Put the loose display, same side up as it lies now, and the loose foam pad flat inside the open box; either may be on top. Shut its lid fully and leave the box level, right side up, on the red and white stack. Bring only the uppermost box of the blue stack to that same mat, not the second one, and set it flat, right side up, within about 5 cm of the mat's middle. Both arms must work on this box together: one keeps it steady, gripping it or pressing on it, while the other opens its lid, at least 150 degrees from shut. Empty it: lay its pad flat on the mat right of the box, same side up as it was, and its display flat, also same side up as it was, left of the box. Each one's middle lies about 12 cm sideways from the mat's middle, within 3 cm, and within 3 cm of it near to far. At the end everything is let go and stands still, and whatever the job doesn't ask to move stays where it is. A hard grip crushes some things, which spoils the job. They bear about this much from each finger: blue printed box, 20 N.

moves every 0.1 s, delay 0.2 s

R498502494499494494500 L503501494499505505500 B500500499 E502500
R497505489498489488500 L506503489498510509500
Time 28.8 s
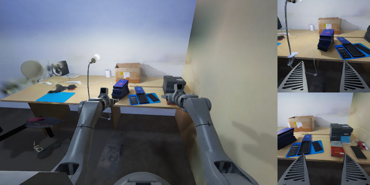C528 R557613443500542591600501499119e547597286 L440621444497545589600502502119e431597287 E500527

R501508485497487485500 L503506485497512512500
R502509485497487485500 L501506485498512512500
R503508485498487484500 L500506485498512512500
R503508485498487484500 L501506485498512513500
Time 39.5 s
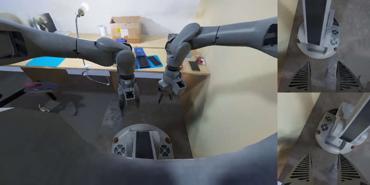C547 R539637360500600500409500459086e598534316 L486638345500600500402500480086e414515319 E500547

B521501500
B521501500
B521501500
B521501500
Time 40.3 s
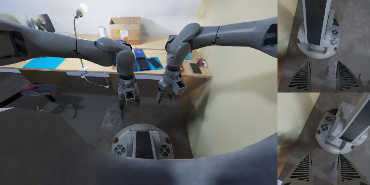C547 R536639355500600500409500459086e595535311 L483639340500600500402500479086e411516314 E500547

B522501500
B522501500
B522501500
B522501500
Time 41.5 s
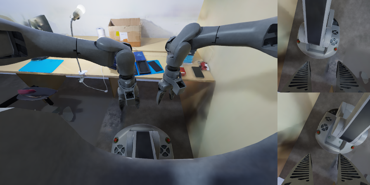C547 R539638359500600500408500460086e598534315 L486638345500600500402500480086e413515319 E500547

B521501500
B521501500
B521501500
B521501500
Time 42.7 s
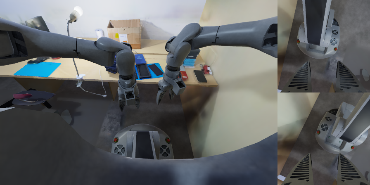C547 R539639362500600500409500459086e598536318 L486640348500600500402500480086e413517321 E500547

B521502500
B521502500
B521501500
B521501500
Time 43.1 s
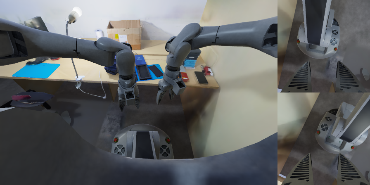C547 R541639359500600500409500459086e599535315 L487639345500600500402500480086e415517319 E500547

B521501500
B522501500
B522501500
B522501500
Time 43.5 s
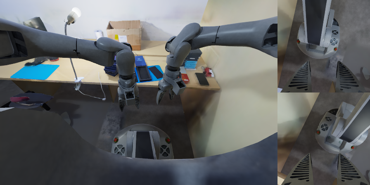C547 R540639361500600500409500459086e599535318 L487639347500600500402500479086e415517320 E500547

B521501500
B521501500
B521501500
B521501500
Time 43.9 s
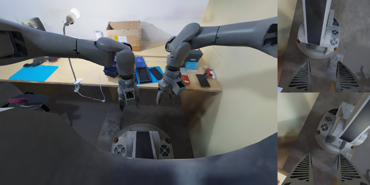C548 R538647360500600500408500460086e596543315 L485647345500600500402500480086e412524320 E500547

B521501500
B521502500
B521502500
B521502500
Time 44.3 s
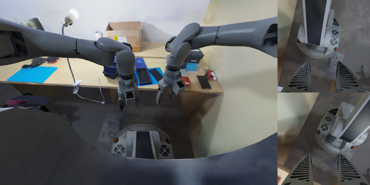C546 R541634360500600500409500460086e600530316 L488634346500600500402500480086e415512320 E500547

B522501500
B522501500
B522501500
B521501499
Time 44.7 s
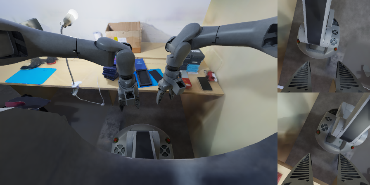C547 R541640359500600500408500460086e599536315 L488640346500600500402500481086e415517320 E500547

B521501500
B521501500
B521501500
B521501500
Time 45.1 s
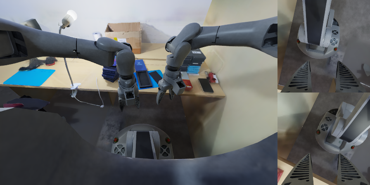C547 R540638361500600500409500459086e599534318 L487638347500600500402500480086e414515320 E500547

B521501500
B521501500
B521502500
B521502500
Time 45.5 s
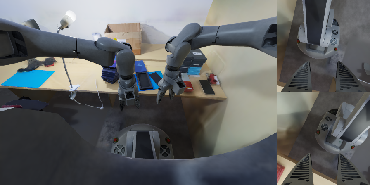C547 R536639362500600500409500459086e594536318 L482639347500600500402500480086e410517321 E500547

B522502500
B522501500
B522501500
B521501500
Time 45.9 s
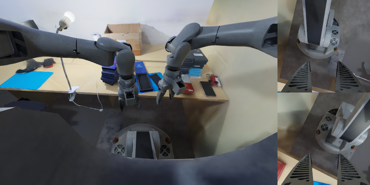C547 R542640360500600500408500460086e600536316 L489640346500600500402500480086e416518320 E500547

B521501500
B521501500
B521501500
B521501500
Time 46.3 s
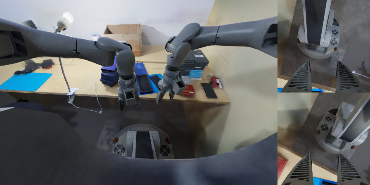C547 R540639360500600500409500459086e598535316 L487639346500600500402500480086e414516320 E500547

B521501500
B521501500
B521501500
B521501500
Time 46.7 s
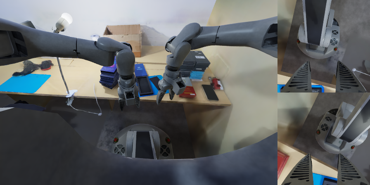C547 R540637361500600500409500459086e599533317 L487637346500600500402500479086e414515320 E500547

B521502500
B522502500
B522502500
B522501500
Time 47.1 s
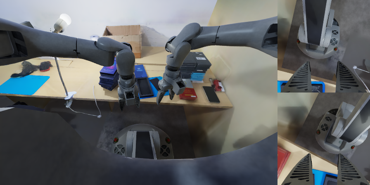C547 R541637358500600500409500459086e600533314 L488637344500600500402500480086e416514317 E500547

B521501500
B521501500
B521501500
B521501500
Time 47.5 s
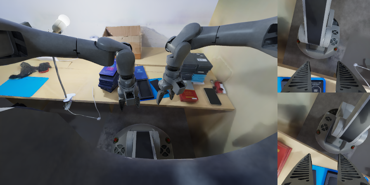C547 R541637360500600500409500459086e599534316 L487637346500600500402500480086e415515320 E500547

B521501500
B521501500
B521501500
B521501500
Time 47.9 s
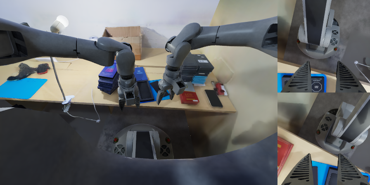C548 R540638360500600500409500459086e598534316 L487638345500600500402500480086e414515319 E500547

B521501500
B522502500
B522502500
B522502500
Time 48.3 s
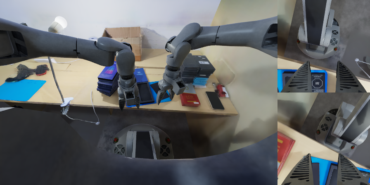C547 R540639363500600500409500460086e599536319 L487639349500600500402500480086e414517323 E500547

B521501500
B521501500
B521501500
B521501500
